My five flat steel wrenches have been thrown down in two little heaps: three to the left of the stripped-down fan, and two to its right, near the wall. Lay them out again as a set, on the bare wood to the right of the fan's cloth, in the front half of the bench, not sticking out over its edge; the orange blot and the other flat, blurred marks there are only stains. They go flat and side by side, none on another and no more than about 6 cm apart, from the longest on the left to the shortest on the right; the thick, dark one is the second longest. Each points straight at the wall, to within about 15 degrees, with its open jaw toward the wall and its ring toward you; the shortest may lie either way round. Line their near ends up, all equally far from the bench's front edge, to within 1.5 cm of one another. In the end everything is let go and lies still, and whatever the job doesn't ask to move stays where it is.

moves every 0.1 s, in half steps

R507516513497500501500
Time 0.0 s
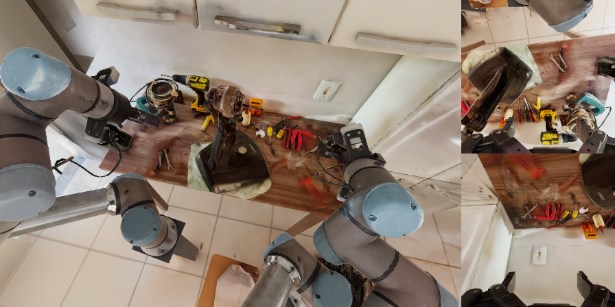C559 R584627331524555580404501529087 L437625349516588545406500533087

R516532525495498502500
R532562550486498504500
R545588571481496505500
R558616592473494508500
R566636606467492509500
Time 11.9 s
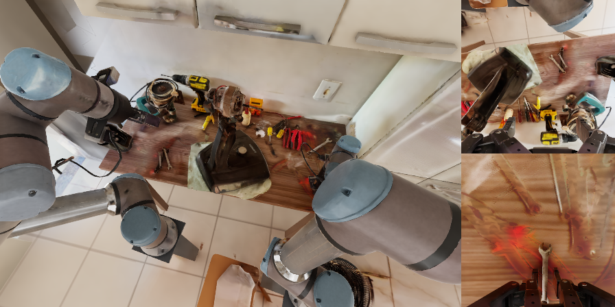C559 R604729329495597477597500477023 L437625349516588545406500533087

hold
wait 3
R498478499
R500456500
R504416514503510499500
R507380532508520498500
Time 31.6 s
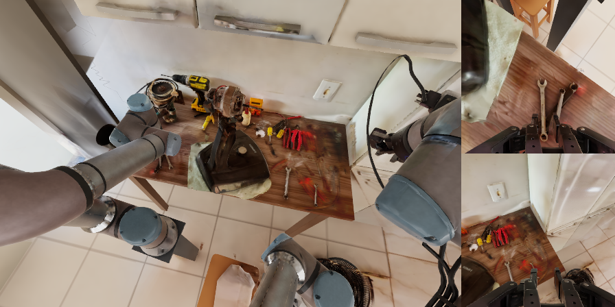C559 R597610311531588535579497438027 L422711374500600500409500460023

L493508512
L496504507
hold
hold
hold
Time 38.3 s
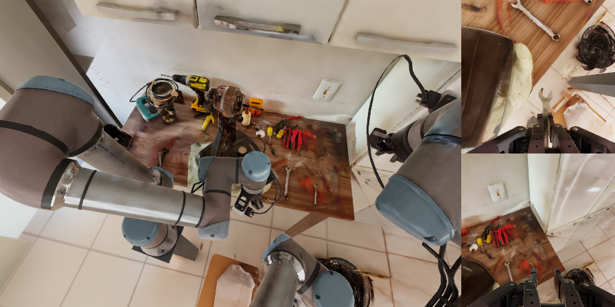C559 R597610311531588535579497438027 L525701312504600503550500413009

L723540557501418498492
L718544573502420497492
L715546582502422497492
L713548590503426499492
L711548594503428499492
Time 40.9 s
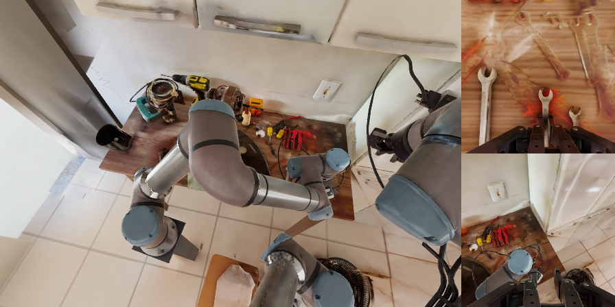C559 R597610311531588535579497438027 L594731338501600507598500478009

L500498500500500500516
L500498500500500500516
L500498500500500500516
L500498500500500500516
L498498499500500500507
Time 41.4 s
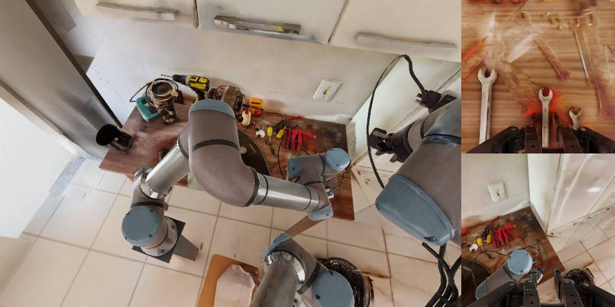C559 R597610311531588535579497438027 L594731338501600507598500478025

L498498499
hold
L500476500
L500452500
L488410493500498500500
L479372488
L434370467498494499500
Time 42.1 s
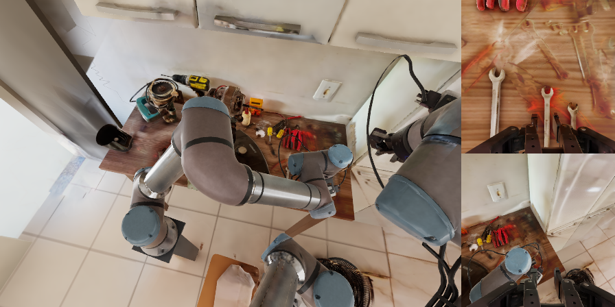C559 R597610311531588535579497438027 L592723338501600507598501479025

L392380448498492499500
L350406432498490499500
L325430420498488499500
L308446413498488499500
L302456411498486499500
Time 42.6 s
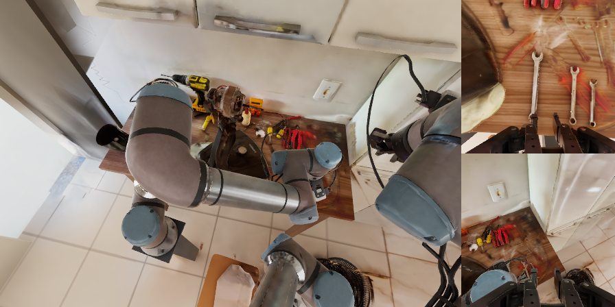C559 R597610311531588535579497438027 L570709328501600507599501484025

L298462411498486499500
L295466412497486501500
L293468420497486501500
L289470427497486501500
L284474443497484501500
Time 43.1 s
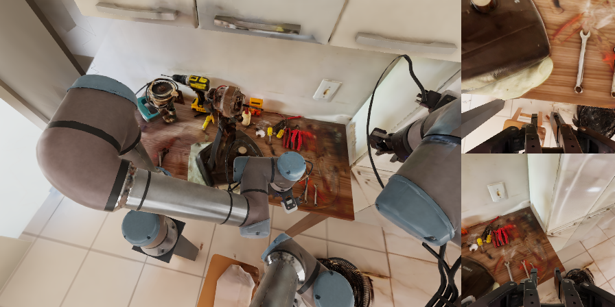C559 R597610311531588535579497438027 L540703315500600506600501491025

L280476454498484499500
L279480472498484499500
L276482486498484499500
L277486505497484498500
L278490519496484500500
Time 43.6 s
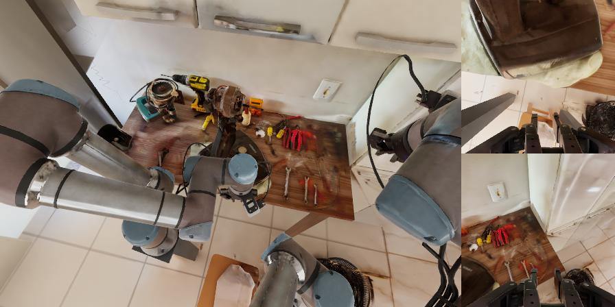C559 R597610311531588535579497438027 L506699311500600504600500500025

L278494531496484500500
L279496541497484501500
L281496551498484499500
L283496559498484499500
L289498574498484499500
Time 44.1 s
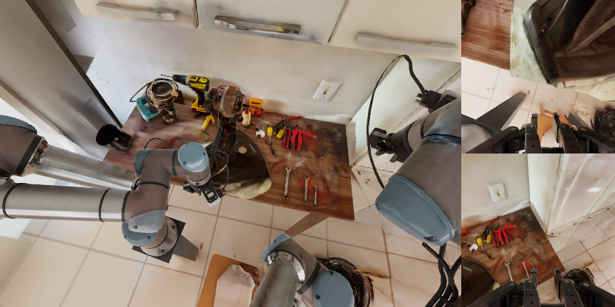C559 R597610311531588535579497438027 L473698318499600503600500508025

L293500586498484499500
L302500602498484499500
L311500616496484500500
L322502632496486500500
L332502647497486498500
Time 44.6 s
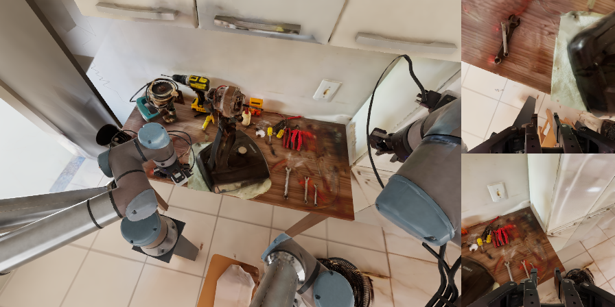C559 R597610311531588535579497438027 L444698334499600501599501516025

L340504658498488499500
L344506667498488499500
L357518660500488500500
L369530651500490500500
L398548615500492500500
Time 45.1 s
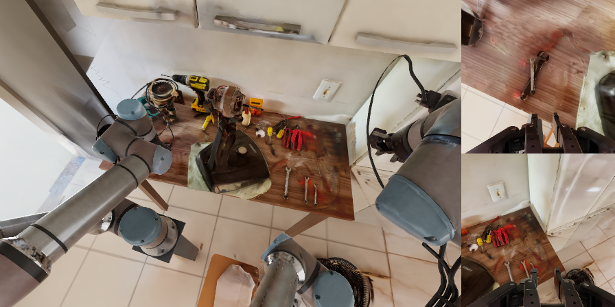C559 R597610311531588535579497438027 L423700358499600500597501523025

L427564585501494498500
L454566552
L474566529
L488548514
L494532506
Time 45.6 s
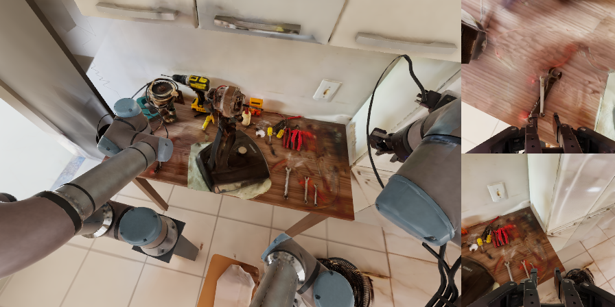C559 R597610311531588535579497438027 L416709366500600500597500525025

L498518503
L499508502
L499504502
hold
hold
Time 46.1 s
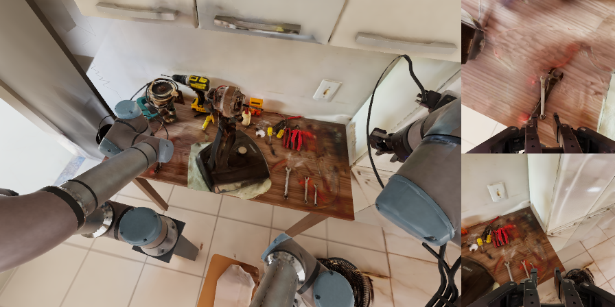C559 R597610311531588535579497438027 L415711366500600500597500525025

hold
hold
L496520511500500500518
L491542525500500500518
L490564531500500500518
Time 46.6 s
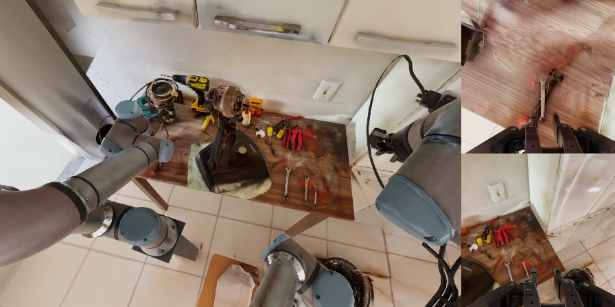C559 R597610311531588535579497438027 L415713367500600501597500525031

L487582532499498502518
L489580524
L493576517
L495564509
L498552503
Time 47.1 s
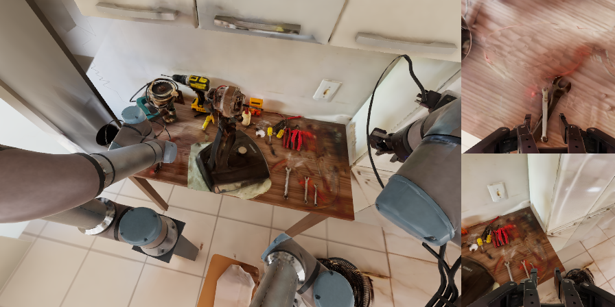C559 R597610311531588535579497438027 L414724371500600500597500525043

L497540501
L498532499
L498524499
L500518500
L500512500
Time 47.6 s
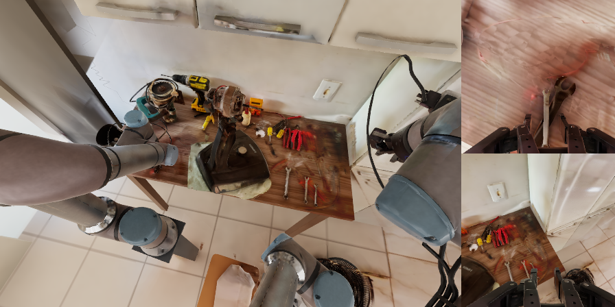C559 R597610311531588535579497438027 L413728371500600500597500525043

L500508500
L500504500
hold
hold
hold
hold
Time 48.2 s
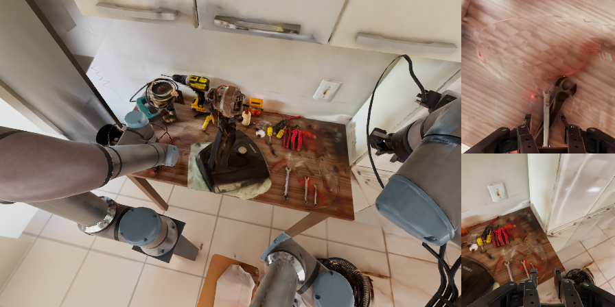C559 R597610311531588535579497438027 L413729371499600500597501525043

L500500500500500500460
L500500500500500500460
L500500500501500498460
hold
L500500500501500498471
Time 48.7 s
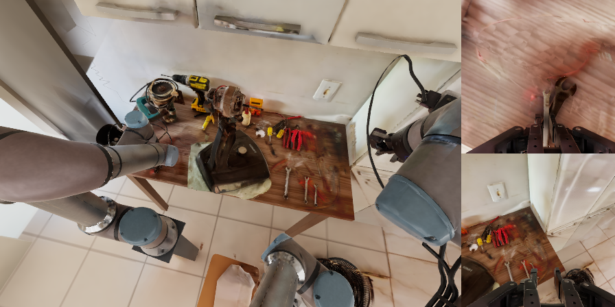C559 R597610311531588535579497438027 L413729371500600500597500525011

L500500500500500500486
L500500500500500500492
L500500500500500500492
L500500500500500500492
L500488500
L500474500
L500446500
L499422502
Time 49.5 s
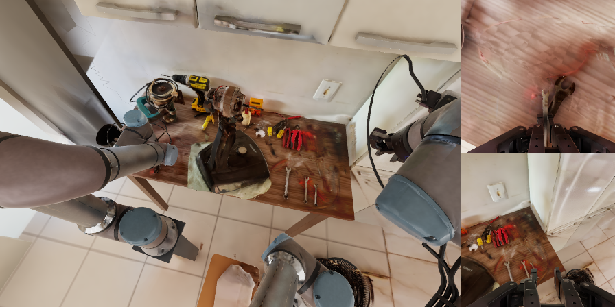C559 R597610311531588535579497438027 L413727371500600500597500525008

L507382492500502500492
L514348483500504500492
L540340449500508500492
L565342417500508500492
L591380379500510500492
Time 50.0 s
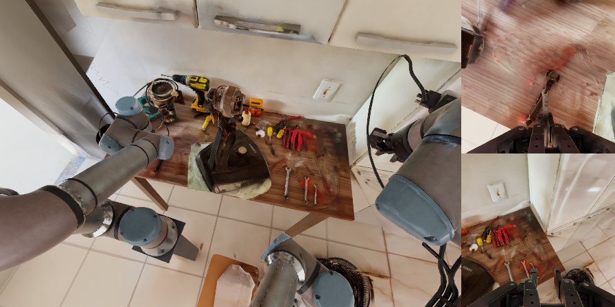C559 R597610311531588535579497438027 L418706366500600500597500523008

L610416353500510500492
L623450335500512500492
L629476327500512500492
L640490329500512500492
L646498334500512500492
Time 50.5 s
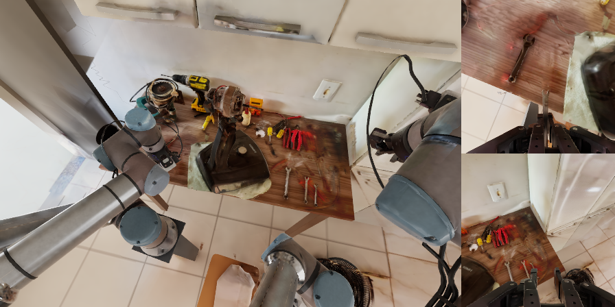C559 R597610311531588535579497438027 L437697342500600500598500517008

L660504347500514500492
L669506359500514500492
L681506375500514500492
L691506389502514501492
L701506404502514501492
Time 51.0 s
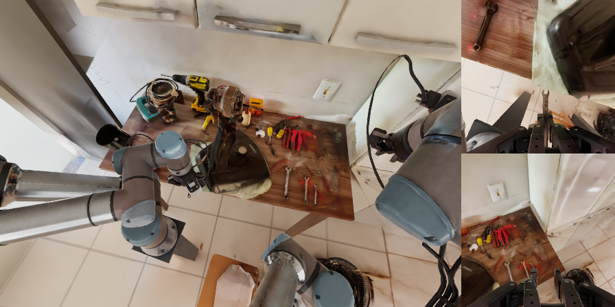C559 R597610311531588535579497438027 L463698322500600500599500510008

L709508418502514501492
L717506429500514500492
L721508438500514500492
L725512450500514500492
L729514457500516500492
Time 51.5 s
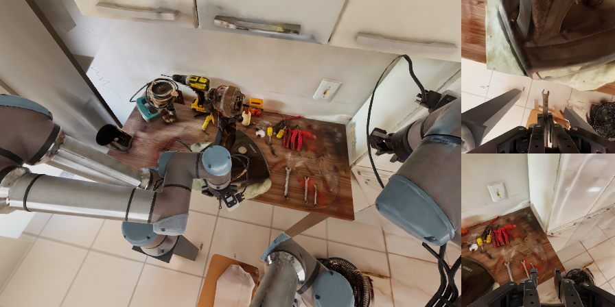C559 R597610311531588535579497438027 L495699312499600501600501503008

L729518468500516500492
L730520478500516500492
L731524490500516500492
L730528499501514498492
L730530512501514498492
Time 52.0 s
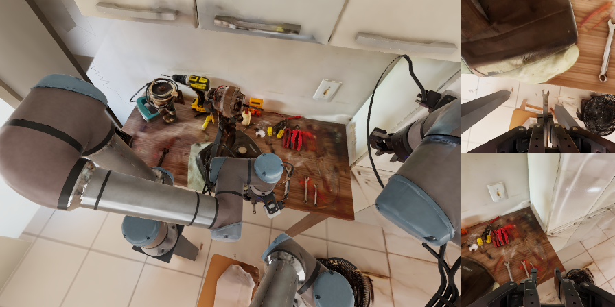C559 R597610311531588535579497438027 L530702309499600501600501495008

L728534523501514498492
L726536531500514500492
L725536537500514500492
L725538542500512500492
L724538543500512500492
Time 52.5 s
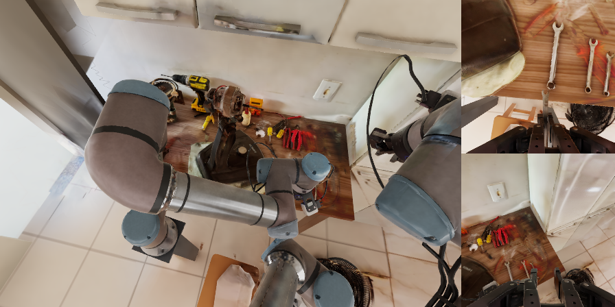C559 R597610311531588535579497438027 L564706314500600501599500488008

L724538543500512500492
L723538545500512500492
L721540544500512500492
L719542543500510500492
L688560537500510500492
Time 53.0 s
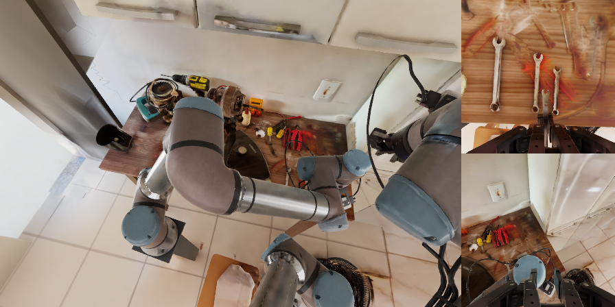C559 R597610311531588535579497438027 L597712320500600501598500482008

L657578531500508500492
L607586521
L570588514
L539578508
L520568505
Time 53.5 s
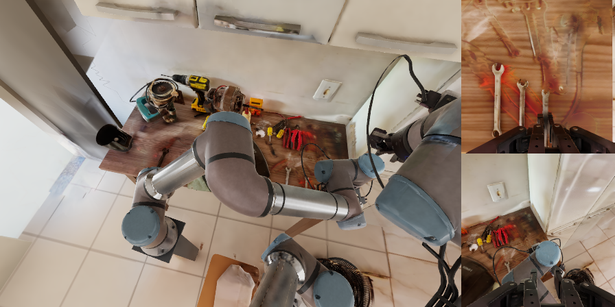C559 R597610311531588535579497438027 L613724323500600501598500479008

L511554501
L506542501
L502532501
L500526500
L500518500
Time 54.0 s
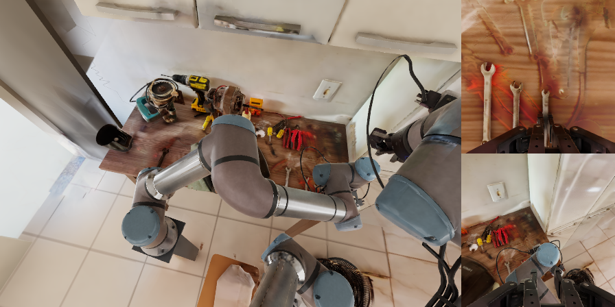C559 R597610311531588535579497438027 L614730324500600501598500479008

L500512500
L500508500
L500504500
hold
hold
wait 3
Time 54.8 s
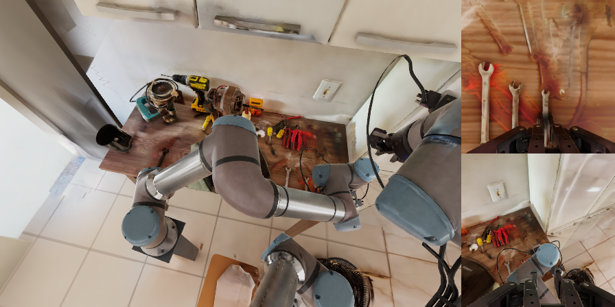C559 R597610311531588535579497438027 L614731324500600501598500479008

L500500500500500500516
L500500500500500500516
L500500500500500500516
L500500500500500500516
L500500500500500500507
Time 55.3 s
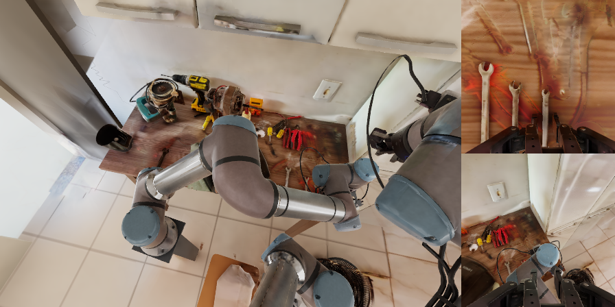C559 R597610311531588535579497438027 L614731324500600501598500479024

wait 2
L500476500
L500452500
L485408498
L472368493
L421370485
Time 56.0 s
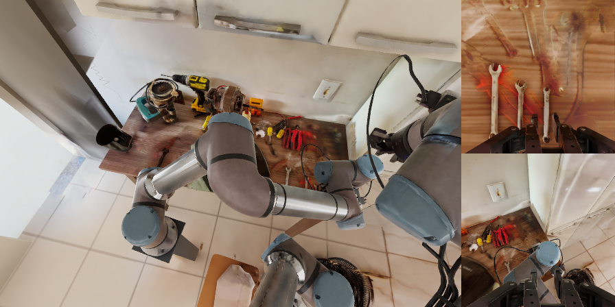C559 R597610311531588535579497438027 L612723323500600501598500479024

L374382475
L332412465
L304434461
L288450456
L281460457
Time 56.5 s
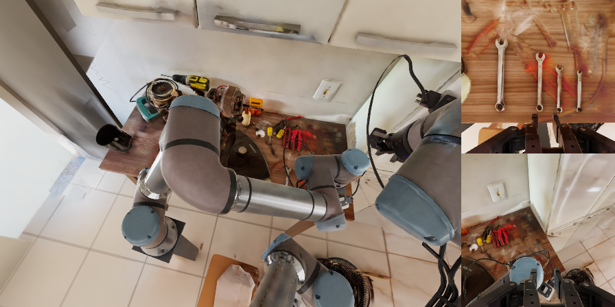C559 R597610311531588535579497438027 L588709319500600501598501479024

L276466457
L275468456
L274470457
L274470457
L273472464
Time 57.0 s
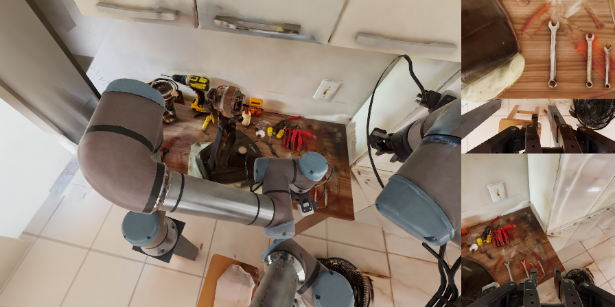C559 R597610311531588535579497438027 L555704312500600501598500479024

L271474470
L271478479
L270480488
L270484501
L269486510
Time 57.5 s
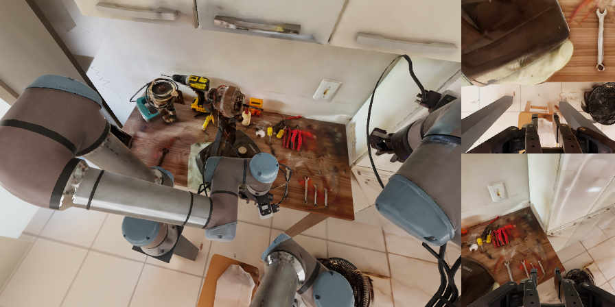C559 R597610311531588535579497438027 L520700309500600501598500479024

L271488523
L272492530
L274494538
L275496545
L277496553
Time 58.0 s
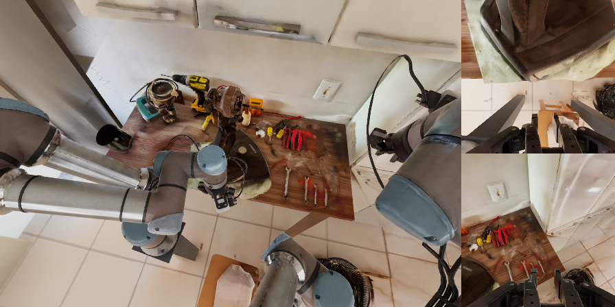C559 R597610311531588535579497438027 L486698314500600501598500479024

L278498563
L284500578
L289502590
L299504605
L307504618
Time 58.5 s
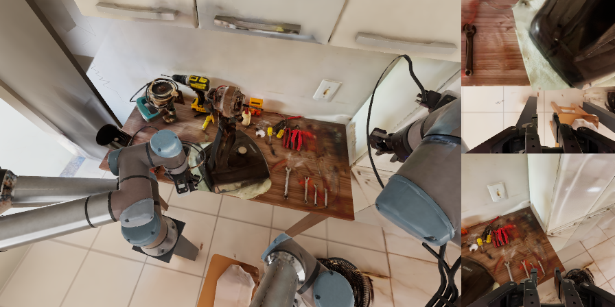C559 R597610311531588535579497438027 L454698327500600501598500479024

L319506634
L327508648
L334510659
L339512668
L351522662500500500500
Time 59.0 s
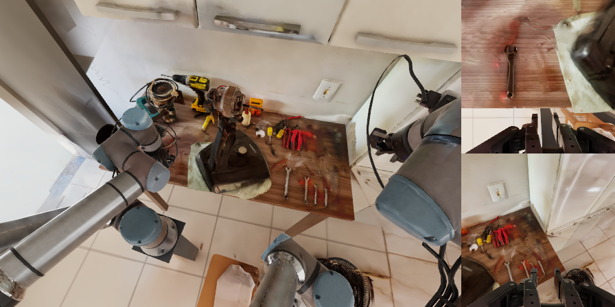C559 R597610311531588535579497438027 L430699349500600501598500479024

L363534653
L394552619
L421568587
L452570553
L472568530
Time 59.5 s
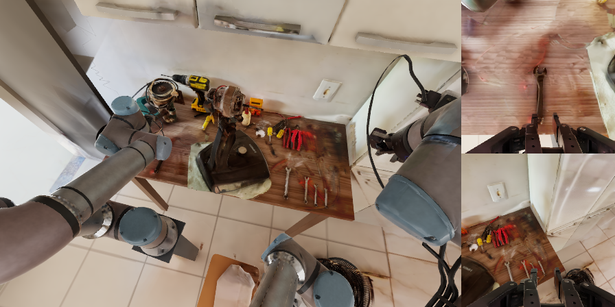C559 R597610311531588535579497438027 L415707366500600500598500479024

L485550514
L493532505
L496518503
L499508502
L500504500
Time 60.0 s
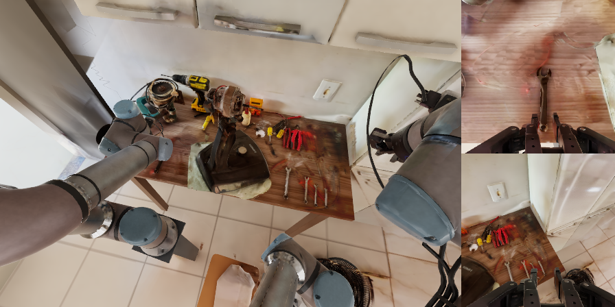C559 R597610311531588535579497438027 L413712367500600500598500479024

hold
hold
hold
hold
L503520515500500500525
L507542529500500500525
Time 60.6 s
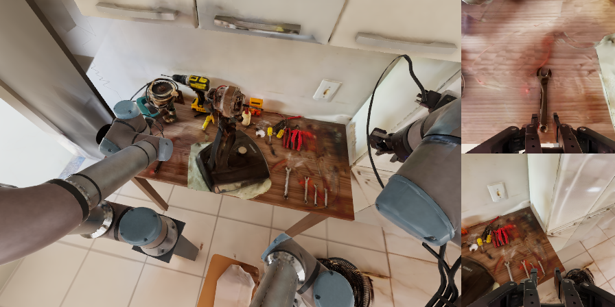C559 R597610311531588535579497438027 L414713368500600501598500479024

L508564534499500502525
L507580536499500502525
L505580528499500502511
L503576520
L503564511
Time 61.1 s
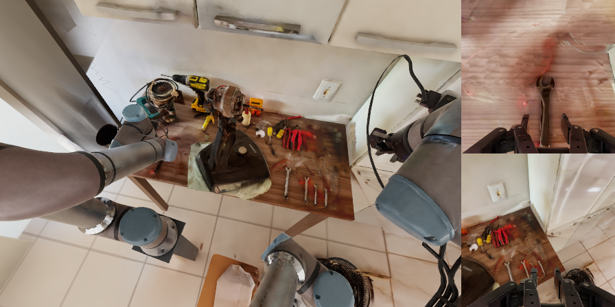C559 R597610311531588535579497438027 L414723372500600500598500479049

L502554505
L501542503
L500532500
L500524500
L500518500
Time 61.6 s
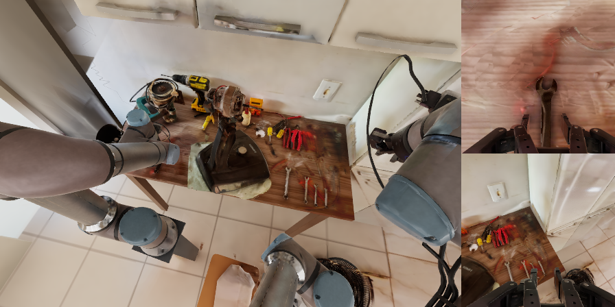C559 R597610311531588535579497438027 L415730373499600500598501479049

L500512500
L500508500
L500504500
hold
hold
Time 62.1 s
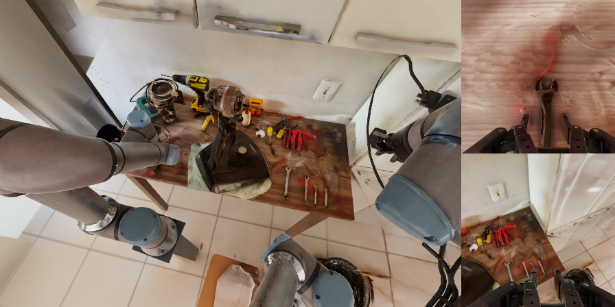C559 R597610311531588535579497438027 L415731373499600500598501479049

hold
hold
L500500500500500500460
L500500500500500500460
L500500500501500498460
hold
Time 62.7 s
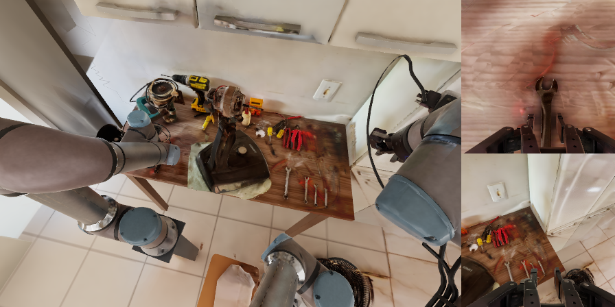C559 R597610311531588535579497438027 L415731373499600500598501479028

L500500500501500498465
L500500500498500499480
L500500500498500499485
L500500500500500500485
L500500500500500500485
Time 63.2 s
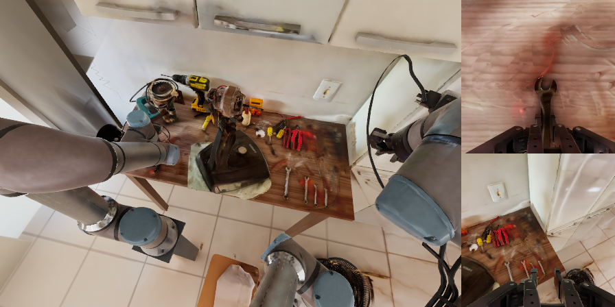C559 R597610311531588535579497438027 L415731373500600500598500479015

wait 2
L500486500
L500474500
L500446500
L499422502
L507380492
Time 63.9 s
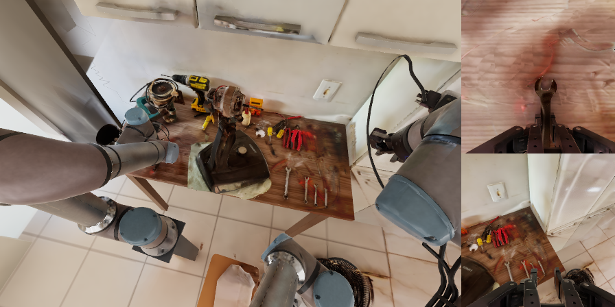C559 R597610311531588535579497438027 L415726372500600500598500479015

L514346483
L538338448
L562340415
L588376377
L605412350
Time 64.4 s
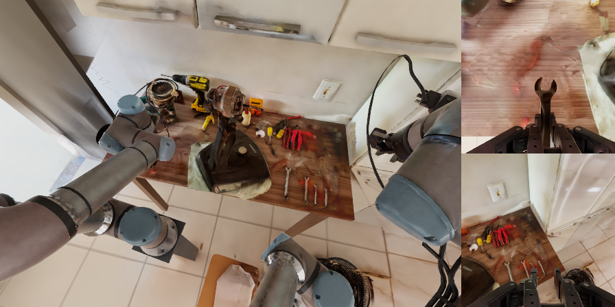C559 R597610311531588535579497438027 L422704364500600500598500479015

L619446330
L623470322
L634486323
L643494328
L654498341
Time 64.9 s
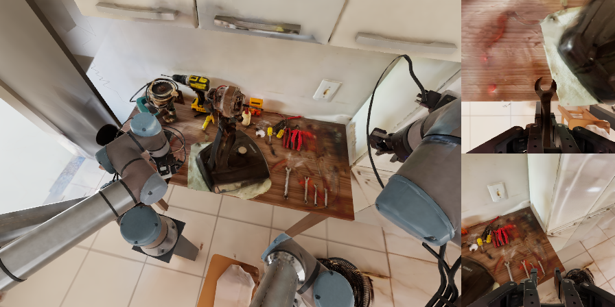C559 R597610311531588535579497438027 L442698338500600500598500479015

L666502352
L678504371
L689504384
L702504403
L710506416
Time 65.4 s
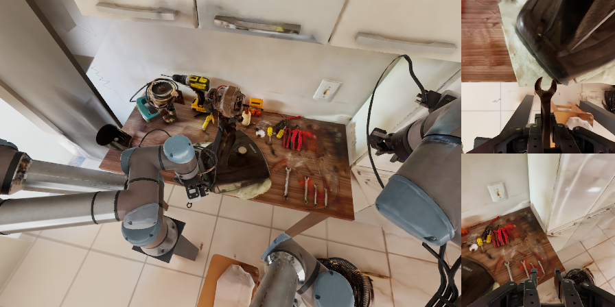C559 R597610311531588535579497438027 L469698320500600500598500479015

L718506430
L722508439
L726512453
L728516466
L731522485
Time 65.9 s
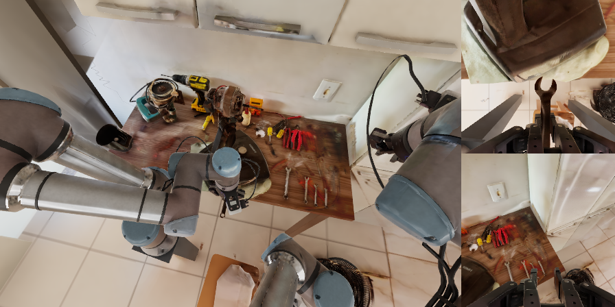C559 R597610311531588535579497438027 L502699312500600500598501479015

L731526502
L730530524
L726534543
L719540564
L715544580
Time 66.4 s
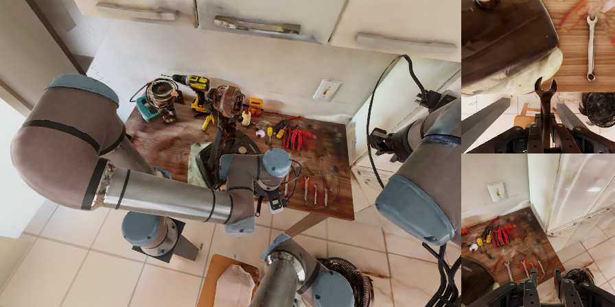C559 R597610311531588535579497438027 L536704315500600500598501479015

L707546594
L705548601
L700550606
L699552607
L670568594
